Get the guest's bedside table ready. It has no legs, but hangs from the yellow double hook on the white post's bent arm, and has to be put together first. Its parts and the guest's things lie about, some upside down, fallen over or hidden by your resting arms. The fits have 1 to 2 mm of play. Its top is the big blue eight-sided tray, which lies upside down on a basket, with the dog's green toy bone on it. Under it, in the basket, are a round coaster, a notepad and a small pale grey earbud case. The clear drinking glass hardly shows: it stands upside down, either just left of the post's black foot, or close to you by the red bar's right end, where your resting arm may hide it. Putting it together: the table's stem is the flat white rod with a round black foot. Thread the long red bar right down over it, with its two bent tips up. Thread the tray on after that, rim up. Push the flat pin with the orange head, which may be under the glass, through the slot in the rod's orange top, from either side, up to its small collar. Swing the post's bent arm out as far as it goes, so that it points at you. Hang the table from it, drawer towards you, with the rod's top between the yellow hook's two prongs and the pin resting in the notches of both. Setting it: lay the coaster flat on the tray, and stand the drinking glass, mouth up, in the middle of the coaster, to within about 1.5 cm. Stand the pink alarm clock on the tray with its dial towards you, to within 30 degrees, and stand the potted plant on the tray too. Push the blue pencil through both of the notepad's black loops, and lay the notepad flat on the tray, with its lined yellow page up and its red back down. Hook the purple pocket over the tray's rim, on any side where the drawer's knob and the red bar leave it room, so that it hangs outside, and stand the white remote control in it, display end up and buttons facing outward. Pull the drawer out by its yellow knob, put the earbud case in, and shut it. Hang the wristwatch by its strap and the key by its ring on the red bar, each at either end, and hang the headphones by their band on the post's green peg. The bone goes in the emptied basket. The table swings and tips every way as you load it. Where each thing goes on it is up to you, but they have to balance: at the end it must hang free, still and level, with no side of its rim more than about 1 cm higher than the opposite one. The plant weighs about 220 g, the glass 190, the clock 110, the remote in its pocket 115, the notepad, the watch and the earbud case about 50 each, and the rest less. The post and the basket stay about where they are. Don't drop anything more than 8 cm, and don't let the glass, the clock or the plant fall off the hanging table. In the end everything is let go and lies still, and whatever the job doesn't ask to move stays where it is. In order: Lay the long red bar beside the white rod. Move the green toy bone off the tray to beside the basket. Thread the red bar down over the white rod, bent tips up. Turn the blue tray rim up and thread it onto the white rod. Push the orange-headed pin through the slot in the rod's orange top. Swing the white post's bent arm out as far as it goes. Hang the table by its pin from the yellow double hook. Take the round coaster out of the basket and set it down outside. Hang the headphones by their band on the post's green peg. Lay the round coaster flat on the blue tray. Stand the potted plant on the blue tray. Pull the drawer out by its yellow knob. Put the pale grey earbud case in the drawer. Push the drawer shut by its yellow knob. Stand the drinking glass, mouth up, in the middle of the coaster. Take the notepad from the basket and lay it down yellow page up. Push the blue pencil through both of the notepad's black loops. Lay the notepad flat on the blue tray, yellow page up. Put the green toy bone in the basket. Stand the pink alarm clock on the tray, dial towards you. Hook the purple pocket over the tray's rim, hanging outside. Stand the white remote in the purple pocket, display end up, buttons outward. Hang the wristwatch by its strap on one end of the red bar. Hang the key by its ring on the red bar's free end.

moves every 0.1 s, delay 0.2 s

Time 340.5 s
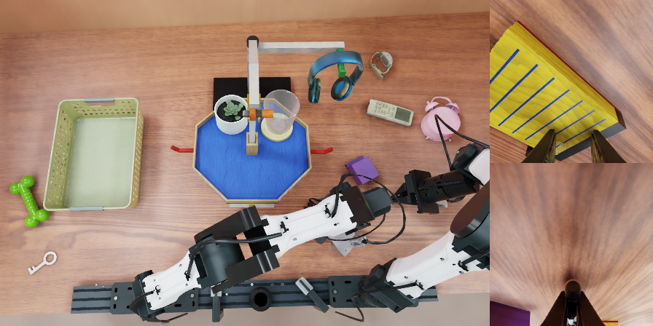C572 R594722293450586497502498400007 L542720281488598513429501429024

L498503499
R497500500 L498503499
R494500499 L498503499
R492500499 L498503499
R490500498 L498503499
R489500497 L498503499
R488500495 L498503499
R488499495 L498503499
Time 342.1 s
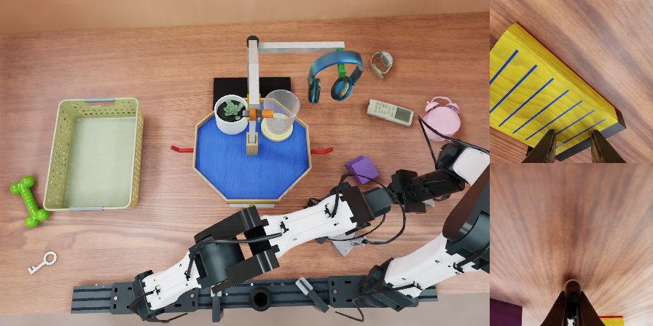C572 R586723292449586495504496400007 L542720281488598513429501429024

R488499498 L498503499
R488499498 L498503499
R486500497 L498503499
R487500497 L498503499
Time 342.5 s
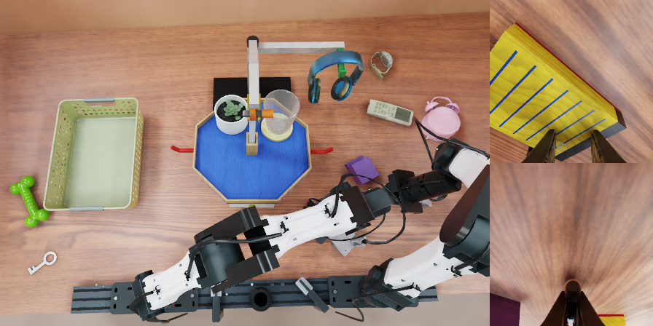C572 R583722292449586495505497400007 L542720281488598513429501429024

R489499498 L498503499
R489499498 L498503499
R489499498 L498503499
R491499498 L498503499
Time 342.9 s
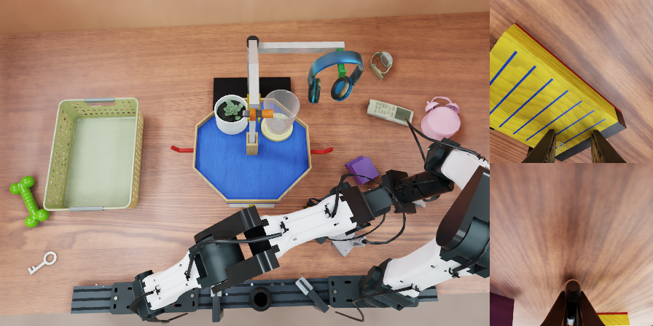C572 R580722292449586495504496400007 L542720281488598513429501430024

R491499498 L498503499
R491499498 L498503499
R490499498 L498503499
R489499498 L498503499
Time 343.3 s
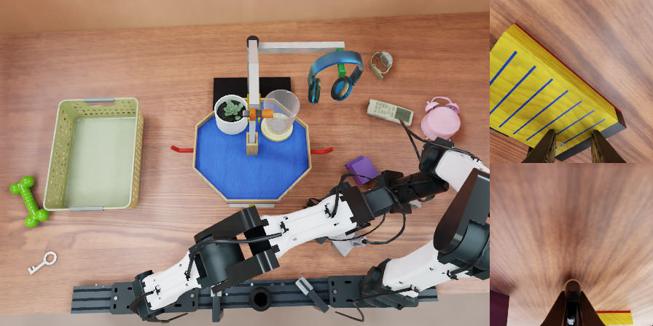C572 R577722292449586494504496400007 L542720281488598514429501430024

R489499498 L498503499
R489499499 L498503499
R490499499 L498503499
R490499499 L498503499
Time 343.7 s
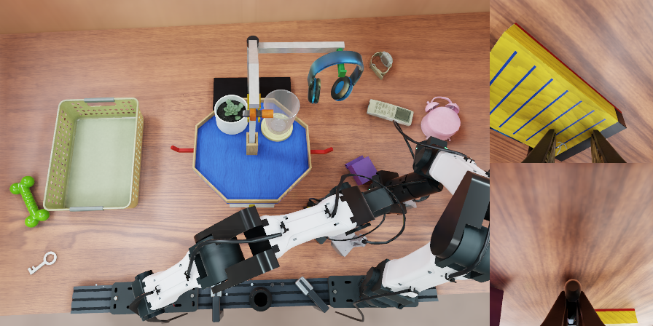C572 R574722292449586494504496400007 L542720281488598514429501430024

R490499498 L498503499
R491499499502502499494 L498503499
R490500498 L498503499
R490500498 L498503499
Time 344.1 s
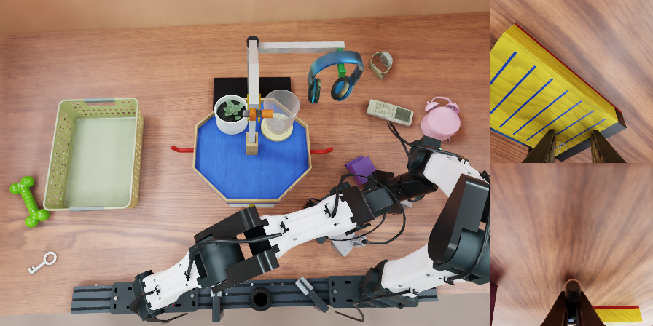C572 R571722292450586494504496400007 L542720281488598514429501430024

R490500498 L498503499
R490500498 L498503499
R490500498 L498503499
R490500498 L498503499
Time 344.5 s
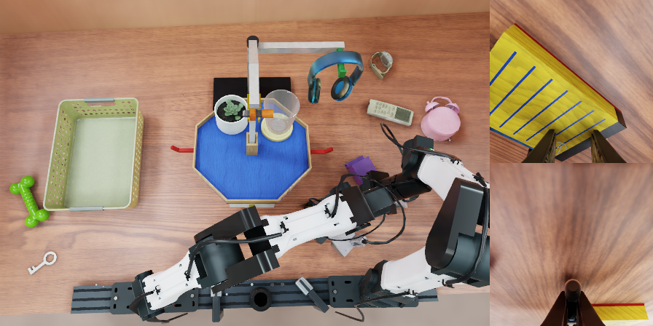C572 R568722292450586494504496400007 L542720281488598514429501430024

R491500499 L498503499
R491500499 L498503499
R490500499 L499503499
R492500499 L498503499
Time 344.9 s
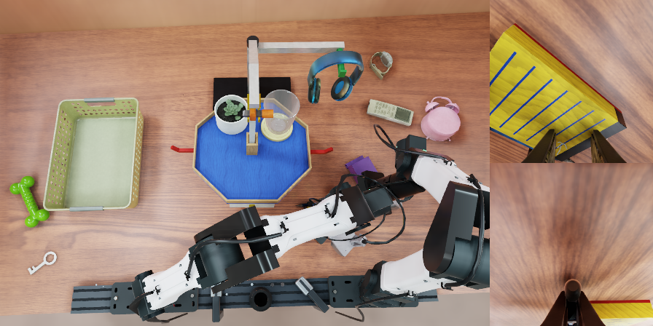C572 R565722292450586494504496400007 L542720281488598514429501430024

R495500499 L498503499
R498500499 L498503499
R499500499503501500494 L498503499
R499500499503501500494 L498503499
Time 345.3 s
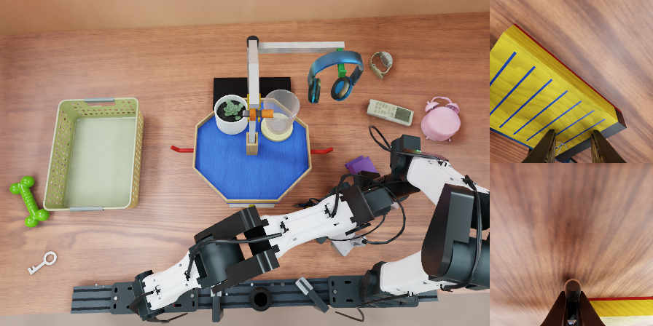C572 R564722292450586494504495400007 L542720281488598514429501430024

L498503499
L498503499
L498503499
L498503499
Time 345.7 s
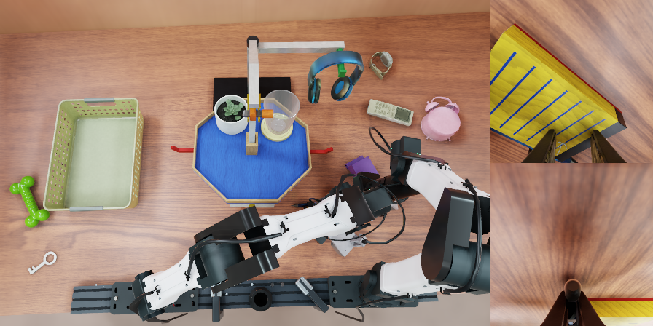C572 R563722291450586496503498400007 L542720281488598514429501430024

L498503499
L498503499
R501500500500500500524 L498503499
R501500500500500500524 L498503499
R500500499500500500516 L498503499
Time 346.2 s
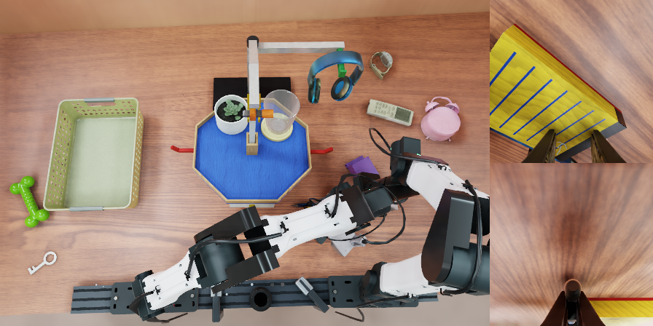C572 R563722292450587497503498400014 L542720281488598514429501430024

L498503499
L498503499
L498503499
L498503499
L499503499
R502493498 L499491498
R503486499 L499480498
R504482501 L503465497
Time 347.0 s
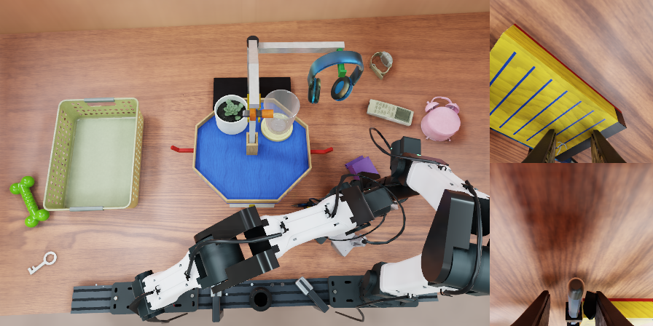C572 R563722292450587497502498400030 L542720281488598514429501430024

R506481506 L511452498500499496500
R507481511503499499500 L518446500501499493500
R507486511504499499500 L515459500501498493500
R506491511504499499500 L513471501501498493500
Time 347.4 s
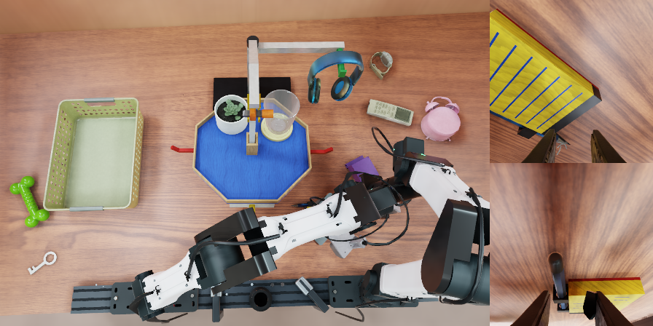C572 R563717289449586495502495400030 L540712280482598511428495430024

R505494509503499499500 L509479501501498494500
R504495508 L508480501501498494500
R504495508 L508481501501498494500
R504495508 L508481501501498494500
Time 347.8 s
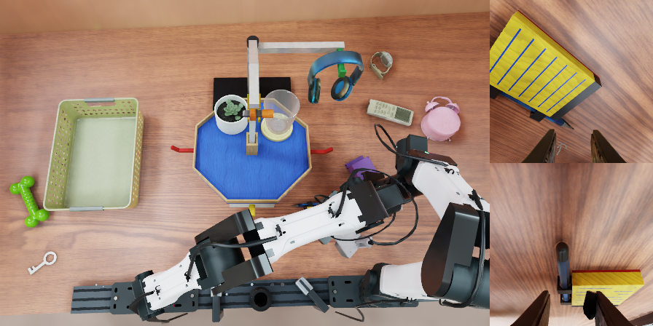C572 R564716290449586496503496400030 L542709280483598512428496430024

R504496507 L507482500500498494500
R503498504 L505485500500498495500
R502500501 L503488500500499496500
L502491501
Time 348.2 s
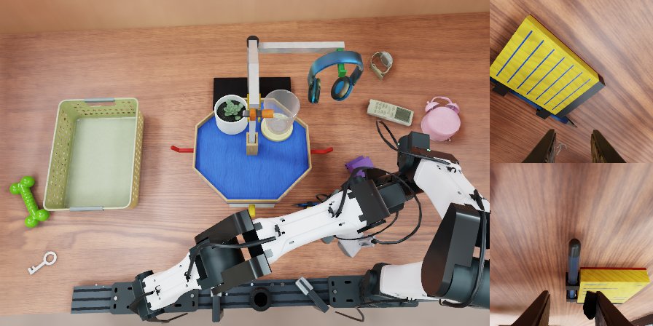C572 R564715292450586497503499400030 L543707280486598512429498429024

L501495501
L500498501
hold
hold
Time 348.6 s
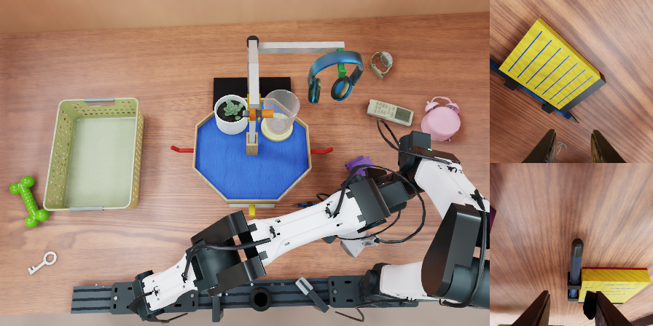C572 R564715292450586498503499400030 L544705280488599512429500429024

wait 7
L489495498
L478490496
R496488493498501503500 L468487493
R493475485496503505500 L464488492
R494478491505494504500 L461494489500494502500
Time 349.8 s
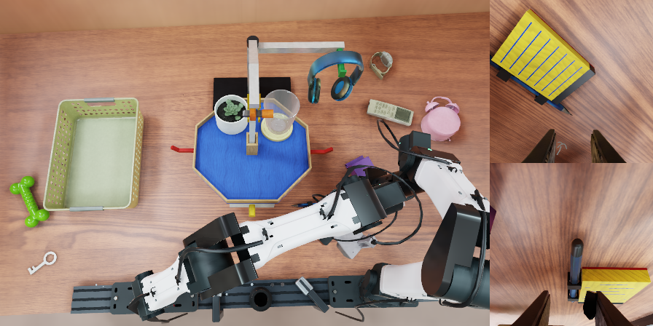C572 R564715291449586496503498400030 L540701278489599512429500429024

R497485503515485503500 L458500486499488502500
R497493506515483503500 L468504488499487501500
R497495504518475503500 L468505487499484500500
R497495503522468503500 L465505485499481500500
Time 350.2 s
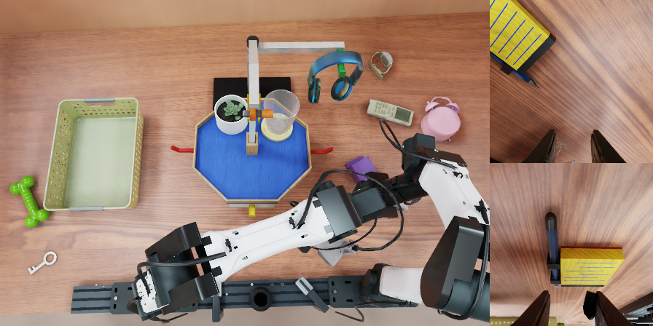C572 R564710288448585494512500401030 L527695274489599512434501425024

R497495503524467504500 L463505484499481501500
R496495503526462504500 L463503484499479500500
R496495503529458504500 L461504483499478501500
R496495503527461504500 L464505484499479501500
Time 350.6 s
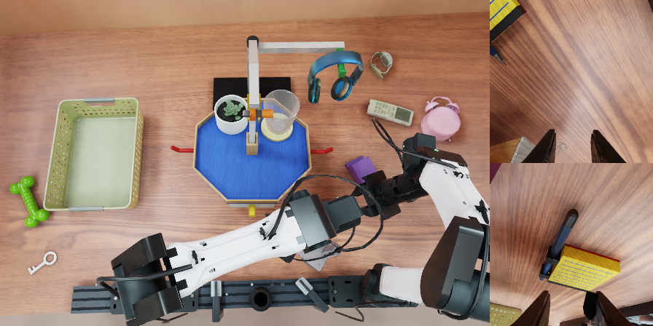C572 R564710288448585494541518410030 L516693269489599510448503415024

R496495503529457504500 L462505487499478501500
R496495503531454504500 L458506489498477502500
R496495503527460504500 L463508492498480503500
R496495503529457504500 L461508494498479503500
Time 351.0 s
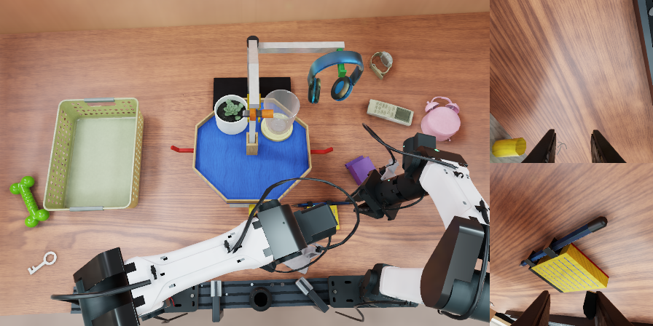C572 R564710288449586494571539441030 L505691265491599508466505406024

R496496503531454504500 L458509494497477503500
R496496503527461504500 L463508496497481503500
R496496503529458504500 L463508498498480502500
R496496503531454504500 L459510499498479503500
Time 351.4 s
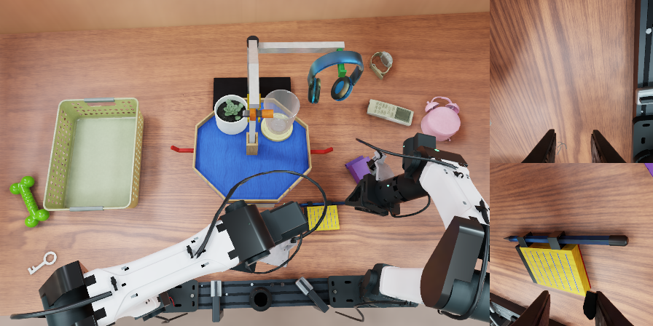C572 R564710287449586494585550486030 L494690264491599506487505401024

R496496503527461504500 L464510498497482504500
R496496503527460504500 L466509499497482503500
R496496503527461504500 L466511500497483503500
R496496503526462504500 L464511500497483504500
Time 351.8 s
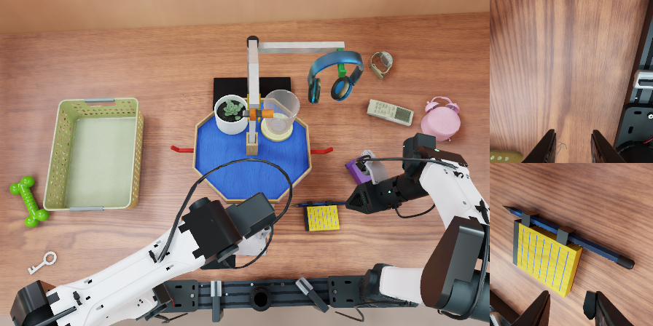C572 R564710287449586494581550531030 L484690265492600504507505400024

R496496503520472503500 L476510499497489504500
R496496503518476503500 L480510499496491504500
R496496503516479503500 L480511499496492504500
R496496503515480503500 L479511499496492504500
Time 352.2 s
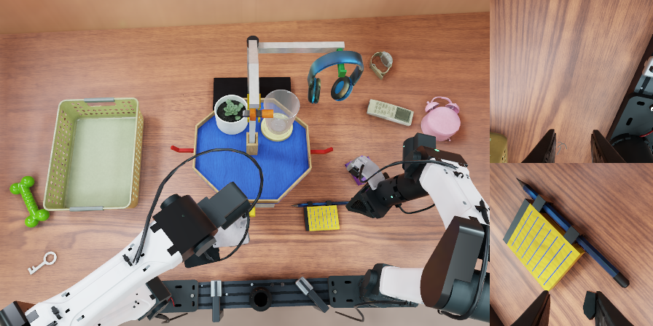C572 R564710287449586494565543563030 L476690266493600503522505402024

R496496503514482503500 L482511498496494504500
R496496503512485503500 L484511497496495504500
R496496503511487503500 L485511497496496504500
R496496503511488503500 L485510497496497504500
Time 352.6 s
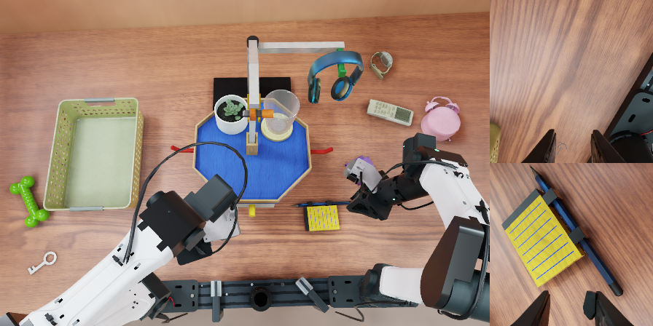C572 R564710287448586495551536578030 L472690267493600503531505405024

R496496503510488502500 L485511497495497504500
R496496503509490502500 L487511496495498504500
R496496503507493502500 L490511495495499504500
R496496503506495502500 L492510495496500503500
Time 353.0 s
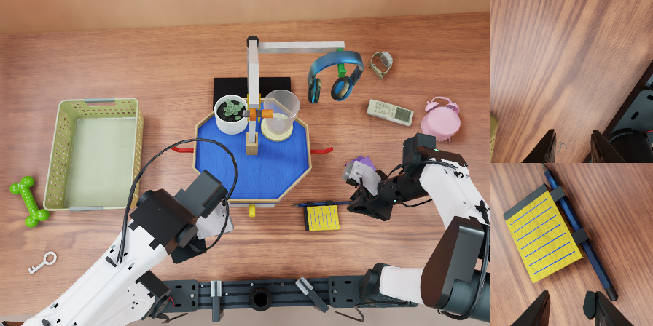C572 R564710287448586495542531585030 L469690268493600503536505407024

R496496503505497502500 L493511495496501503500
R496496503504498502500 L494511495495501504500
R496496503503499502500 L495511495495501504500
R496496503503500502500 L495511495495501504500
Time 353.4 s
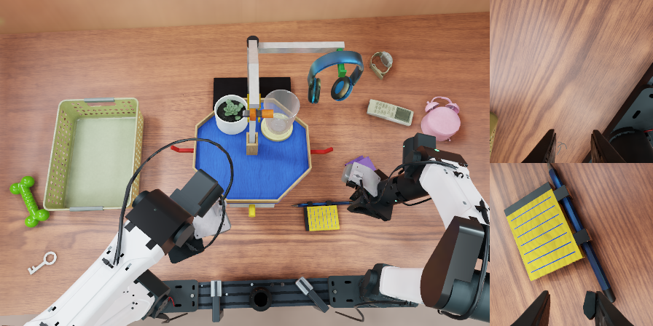C572 R564710287448585495539529587030 L468690268493600503536505407024

R497496503503500502500 L496509496496501503500
R497497502 L497506498497500502500
R498499501 L499503499
hold
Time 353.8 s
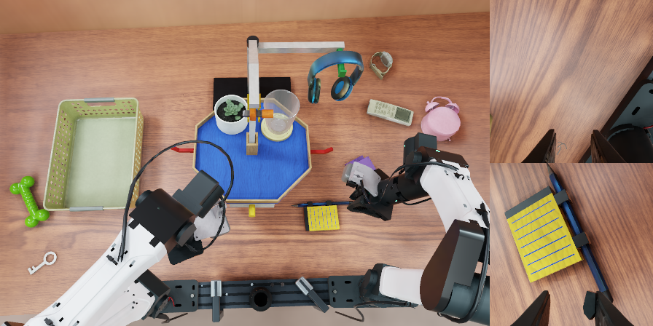C572 R564709288447585497538527588030 L467692267490599499536503407024

hold
R500501499509485501500 L486501504500492499531
R500501499518470501500 L471502508501485499531
R499501499518470501500 L473501507501487499515
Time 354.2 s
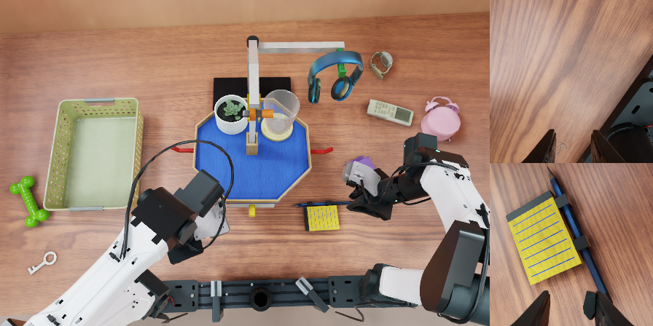C572 R563709288447585497536526590030 L466693267490599497539502408039

R500501499519470501500 L472499508502488499500
R500501499518471501500 L468499510502486499500
R500501499515475500500 L472499508502488499500
R497494494509485502540 L470499509503488499500
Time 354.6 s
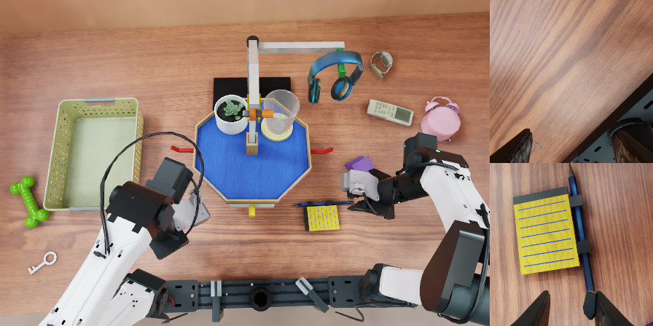C572 R563709288446584497507508599030 L454693270491599495558501419054

R495486489503493503540 L467499511503486499500
R495485489500498503540 L471499510503489500500
R491496493500500502525 L470499511502489500500
R487508495499501502513 L466498513503487500500
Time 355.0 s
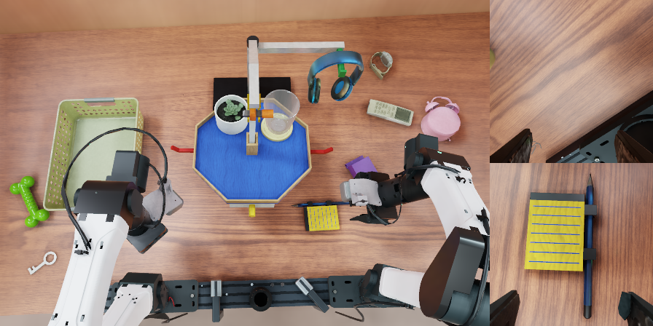C572 R562706286445583497495500600081 L444693272493600495573501431054

R486512493497501502500 L469497513503488500500
R488511489494502502500 L467494516504488500500
R493507491495502501500 L463491520506486501500
R496505492495502501500 L466491519506487501500
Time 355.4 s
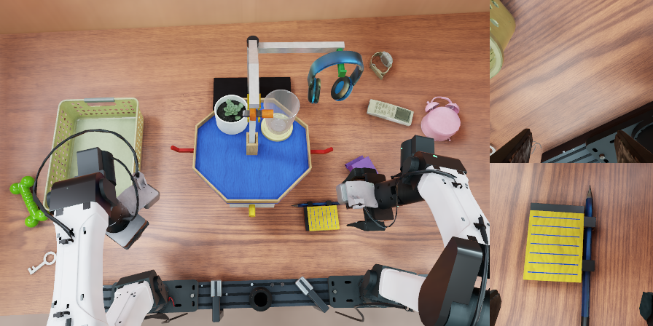C572 R559706286444583499494497600093 L435695273495600492582499443054

R497505492495502501500 L465492518505487501500
R497505492496502500500 L462492519505485501500
R498505492496502500500 L463492519505486502500
R498504494496501500500 L462491518505485502500
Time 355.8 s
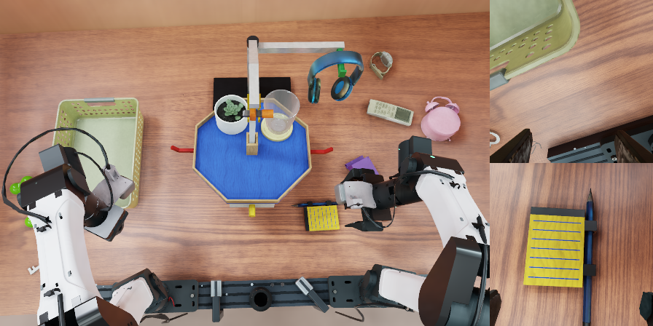C572 R558707286443582498495499600093 L422695277498600493592499461054

R499503496 L459491518505484502500
R500502498 L461491518505484502500
R500502498 L460492518505483502500
R500502499 L457491518505481502500
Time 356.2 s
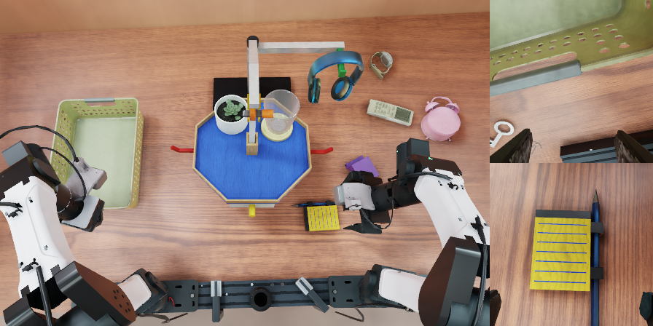C572 R558707285443582497496501600093 L410695280499600493597499477054

R501502499 L458491518505482503500
R501501499 L457492518504481503500
R501501499 L456491518504481503500
L457492516504481502500
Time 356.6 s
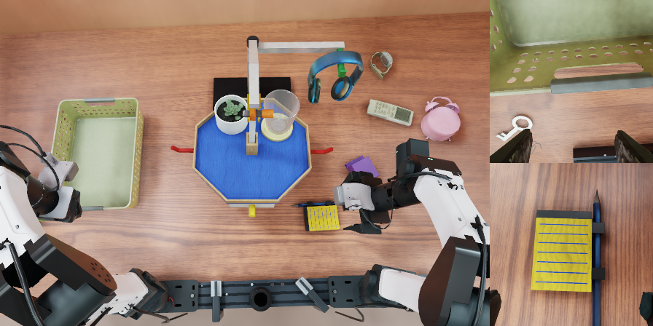C572 R558708285443582496496501600093 L400695283500600494600500493054

L457492515504480502500
L456492516504479502500
L459492514503480502500
L459493514503480501500
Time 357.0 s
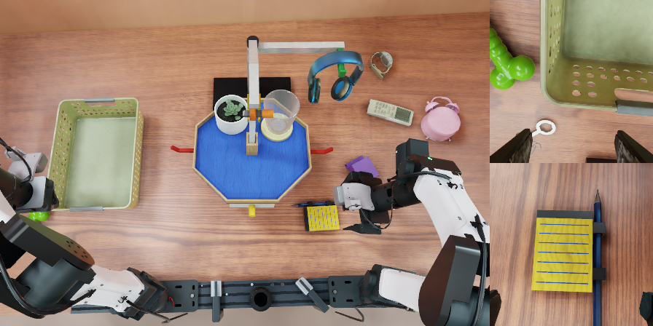C572 R558708285443582496496502600093 L384694287500600497599501514054

L457492514503479501500
L458493514504480502500
L458498513503480502500
L461502513503480502500
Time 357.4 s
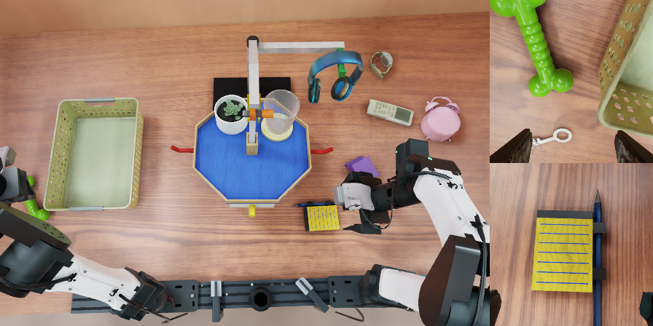C572 R558708285443582496496502600093 L371694291500600498595500533054

L463504513503481501500
L474503509502486501500
L484506507502491502500
L491508505502494502500
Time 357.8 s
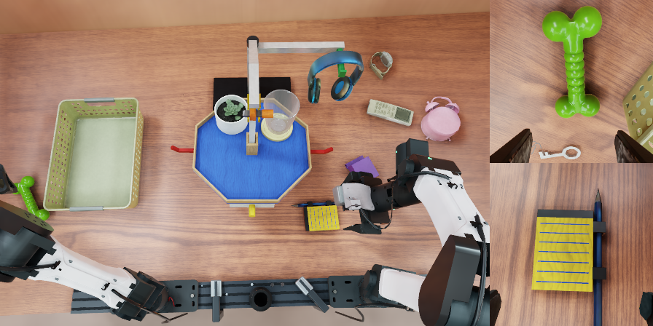C572 R558708284443582496496502600093 L361696293501600499589500546054

L493511504501496501500
L497515502500496500500
L498516501500497499500
L499515500500497499500
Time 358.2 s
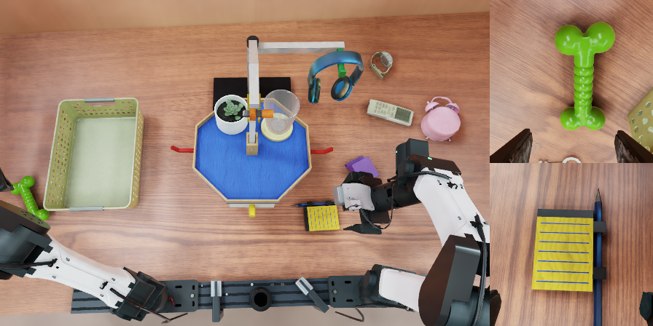C572 R558708284443582496495502600093 L359698295499600500586501550054

L498513501
L498513501
L498513501
L498511500
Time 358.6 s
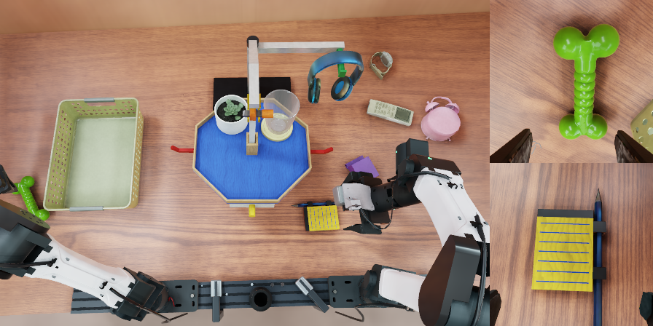C572 R558708284443582496495502600093 L359701295499600500586500551054

L499508500
L498506501
L498505501
L498505501
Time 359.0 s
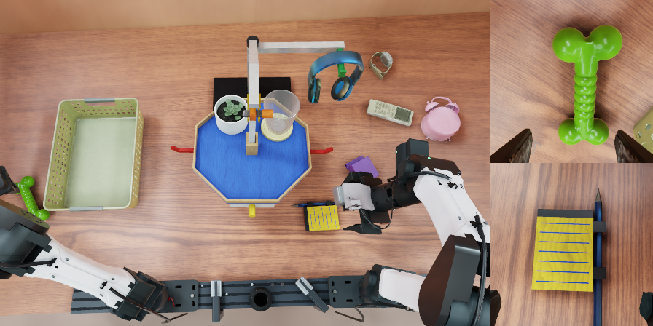C572 R558708284443582496495502600093 L359703294500600500586500551054

L498505501
L499504500
L499502500
hold
hold
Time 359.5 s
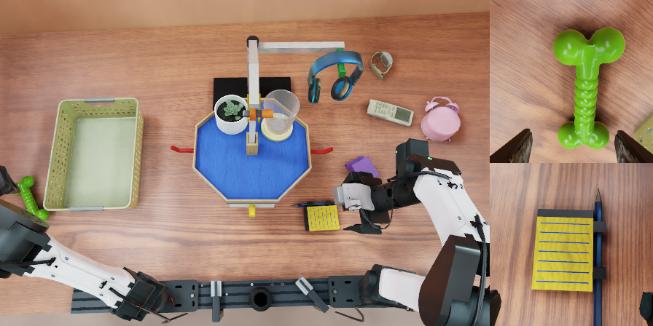C572 R558708284443582496495502600093 L358704295500600500585500552054

hold
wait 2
R494507499
R489514498
R485518493499501501500
